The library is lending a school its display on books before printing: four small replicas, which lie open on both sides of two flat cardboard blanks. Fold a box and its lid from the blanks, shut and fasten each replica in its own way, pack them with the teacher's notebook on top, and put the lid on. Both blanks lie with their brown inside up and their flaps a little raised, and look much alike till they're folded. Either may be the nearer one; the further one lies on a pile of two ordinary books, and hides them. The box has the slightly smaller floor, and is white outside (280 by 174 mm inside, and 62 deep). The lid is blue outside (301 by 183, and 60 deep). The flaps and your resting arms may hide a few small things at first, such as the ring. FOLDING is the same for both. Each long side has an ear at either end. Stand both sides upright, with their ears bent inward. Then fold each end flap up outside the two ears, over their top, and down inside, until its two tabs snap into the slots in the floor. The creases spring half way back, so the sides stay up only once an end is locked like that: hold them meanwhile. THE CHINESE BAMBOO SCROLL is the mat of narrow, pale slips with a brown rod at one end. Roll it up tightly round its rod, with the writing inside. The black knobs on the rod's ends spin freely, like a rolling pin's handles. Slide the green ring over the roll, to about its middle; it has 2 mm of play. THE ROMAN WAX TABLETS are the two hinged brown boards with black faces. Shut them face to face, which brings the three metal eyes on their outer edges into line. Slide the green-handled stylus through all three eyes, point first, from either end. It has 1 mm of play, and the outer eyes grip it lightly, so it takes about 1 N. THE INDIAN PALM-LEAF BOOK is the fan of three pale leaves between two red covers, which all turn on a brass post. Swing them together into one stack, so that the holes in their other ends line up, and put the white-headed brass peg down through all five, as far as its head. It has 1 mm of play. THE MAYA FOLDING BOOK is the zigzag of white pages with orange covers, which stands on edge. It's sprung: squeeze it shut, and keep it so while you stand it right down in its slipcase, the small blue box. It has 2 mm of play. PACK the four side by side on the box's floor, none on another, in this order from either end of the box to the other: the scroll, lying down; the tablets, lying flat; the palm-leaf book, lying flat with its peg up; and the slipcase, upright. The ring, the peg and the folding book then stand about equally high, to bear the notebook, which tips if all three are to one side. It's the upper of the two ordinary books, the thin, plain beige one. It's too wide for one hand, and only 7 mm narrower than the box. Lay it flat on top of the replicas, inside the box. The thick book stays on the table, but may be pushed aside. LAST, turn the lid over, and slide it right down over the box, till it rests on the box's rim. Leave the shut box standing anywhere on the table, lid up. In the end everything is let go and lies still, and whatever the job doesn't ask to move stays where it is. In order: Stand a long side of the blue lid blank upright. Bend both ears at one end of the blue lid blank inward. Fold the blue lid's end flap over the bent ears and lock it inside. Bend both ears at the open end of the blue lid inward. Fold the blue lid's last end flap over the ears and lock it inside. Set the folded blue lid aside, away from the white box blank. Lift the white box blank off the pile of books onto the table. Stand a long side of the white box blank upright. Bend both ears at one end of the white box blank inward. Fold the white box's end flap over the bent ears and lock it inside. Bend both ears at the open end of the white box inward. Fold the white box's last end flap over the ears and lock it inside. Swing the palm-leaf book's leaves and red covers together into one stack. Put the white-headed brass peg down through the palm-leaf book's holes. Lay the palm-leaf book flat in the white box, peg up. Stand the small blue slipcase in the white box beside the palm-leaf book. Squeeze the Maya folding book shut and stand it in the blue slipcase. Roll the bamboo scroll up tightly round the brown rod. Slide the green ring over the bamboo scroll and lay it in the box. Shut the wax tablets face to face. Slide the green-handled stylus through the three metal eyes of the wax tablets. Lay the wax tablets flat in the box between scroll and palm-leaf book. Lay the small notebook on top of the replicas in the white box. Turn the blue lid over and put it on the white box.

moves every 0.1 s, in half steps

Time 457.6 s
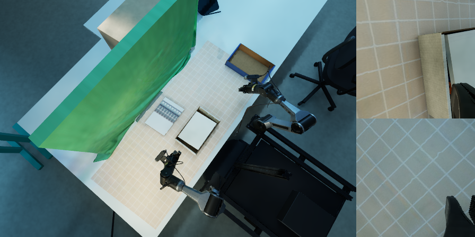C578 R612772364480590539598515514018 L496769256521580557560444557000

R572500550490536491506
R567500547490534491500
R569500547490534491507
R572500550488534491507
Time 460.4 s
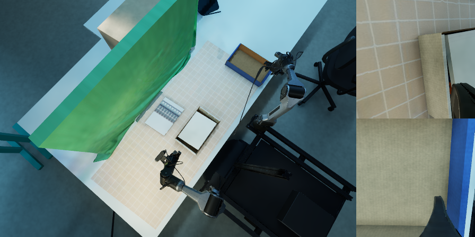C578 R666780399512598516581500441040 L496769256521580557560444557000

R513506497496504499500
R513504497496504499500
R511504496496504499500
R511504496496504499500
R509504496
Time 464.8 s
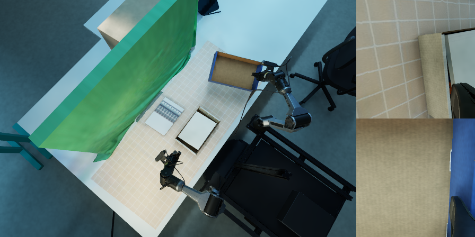C578 R633760380500589545598510481009 L496769256521580557560444557000

R439480461503476503493
R429480452501472502493
R426484449501468502493
R426486447500468502493
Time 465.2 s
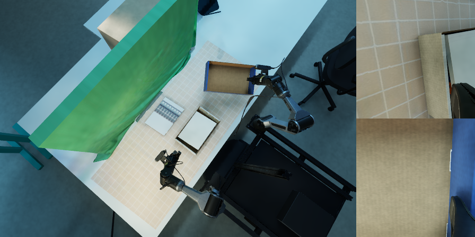C578 R622759373492589544599510498009 L496769256521580557560444557000

R433488453500470502493
R434488451498470501493
R430490448498468501493
R437490452498472501493
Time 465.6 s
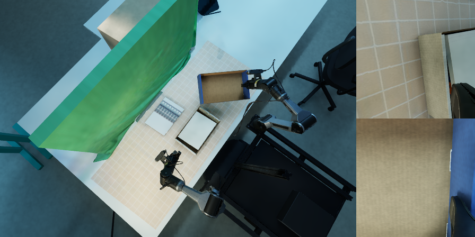C578 R611759365485590540598509516009 L496769256521580557560444557000

R435492452496470499493
R434492449494470499493
R439492455496472499493
R435490456496472499493
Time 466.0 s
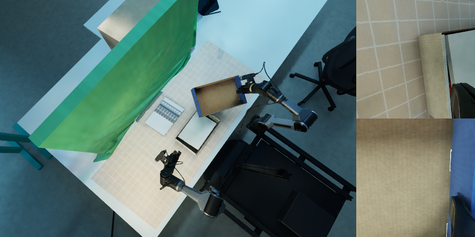C578 R601760357480592534594508533009 L496769256521580557560444557000

R429490454494470499493
R430490457495472497493
R431492455495472497493
R427492452495472497493
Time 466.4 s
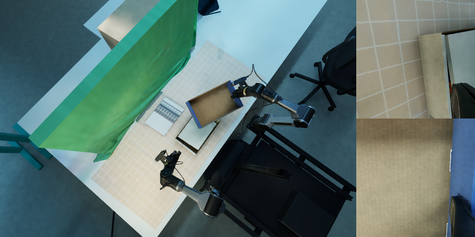C578 R591761350478594528587506549009 L496769256521580557560444557000

R425492451495472497493
R424494449495474495493
R424498447495474495493
R424500447493474494493
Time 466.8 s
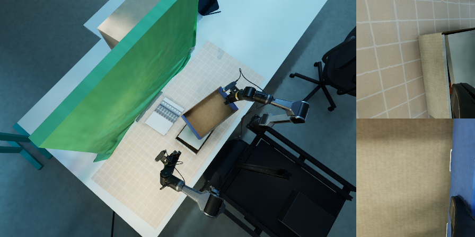C578 R579763341478595522578503563009 L496769256521580557560444557000

R447496465497484497493
R447500463497484495493
R443506455496482493493
R432512449494480490493
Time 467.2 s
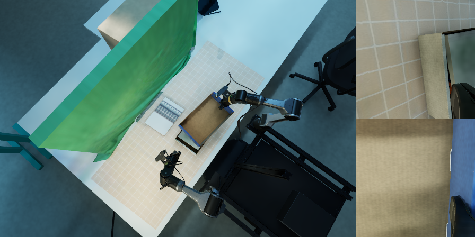C578 R570765335481597517570501571009 L496769256521580557560444557000

R449506463496486493493
R451512464498486493493
R452518460498486493493
R448522459498486493493
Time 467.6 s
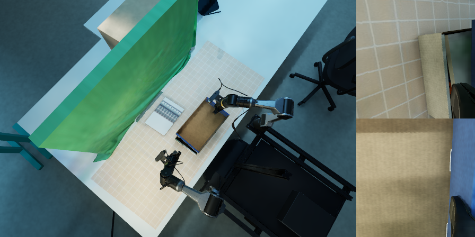C578 R564769330485598515565499576009 L496769256521580557560444557000

R454518462497488495493
R471514477498494500493
R482516488
R489516495
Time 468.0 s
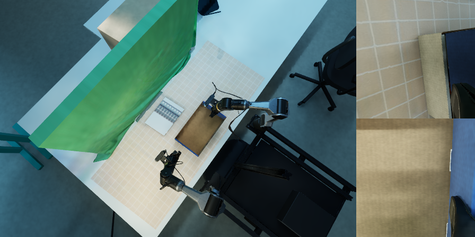C578 R559774326487598513560497580009 L496769256521580557560444557000

R491518496
R493516496
R495506497
R495506497
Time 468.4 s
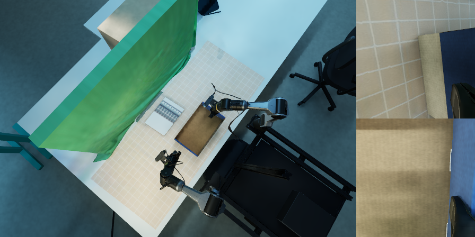C578 R558777326486598513560498580009 L496769256521580557560444557000

R497510497
R497514497
R497514497
R497508497
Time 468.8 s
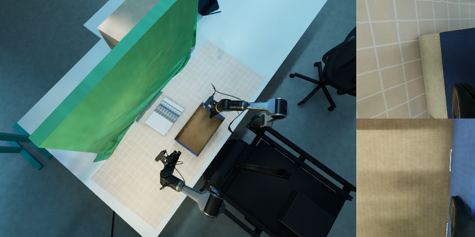C578 R558779326486598513560498580009 L496769256521580557560444557000

R497504497
R497504497
R497504497
R497504497
R497504497
R497502497
R498502500
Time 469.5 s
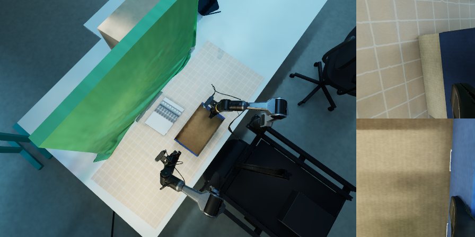C578 R558779326486598513560498580009 L496769256521580557560444557000

hold
hold
R498502500498500500519
R498502500498500500519
R500502500500500500514
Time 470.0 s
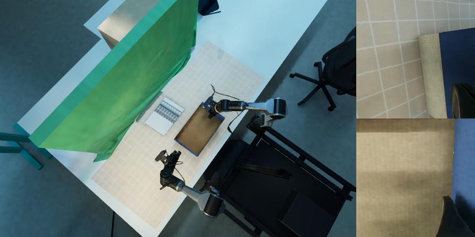C578 R557781326486598513561498579025 L496769256521580557560444557000

R506494499
R504490499
R504490499
R504490501
